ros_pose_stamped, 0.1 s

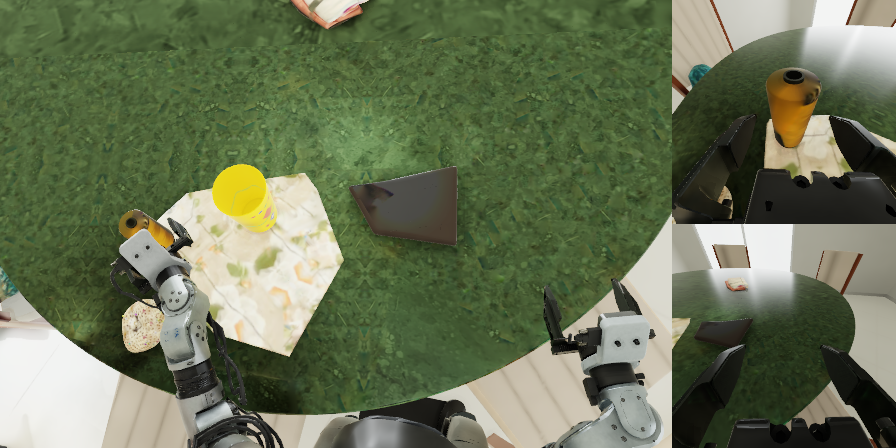R 308 -204 160, 93 27 -26, 27 -96 -2, 82. L 293 465 83, 60 71 -36, 76 -65 -1, 81. Camera 145 24 866, 27 16 -95, 19 -97 -11
right_pose: {position: {x: 0.3080, y: -0.2036, z: 0.1596}, orientation: {x: -0.788, y: -0.105, z: -0.600, w: 0.090}}
right_gripper: {position: 0.0818}
left_pose: {position: {x: 0.2926, y: 0.4645, z: 0.0827}, orientation: {x: -0.751, y: -0.344, z: -0.510, w: 0.240}}
left_gripper: {position: 0.0814}

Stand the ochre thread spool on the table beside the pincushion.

right_pose: {position: {x: 0.3080, y: -0.2038, z: 0.1598}, orientation: {x: -0.788, y: -0.105, z: -0.600, w: 0.090}}
left_pose: {position: {x: 0.2963, y: 0.4709, z: 0.0817}, orientation: {x: -0.749, y: -0.344, z: -0.512, w: 0.243}}
left_gripper: {position: 0.0818}
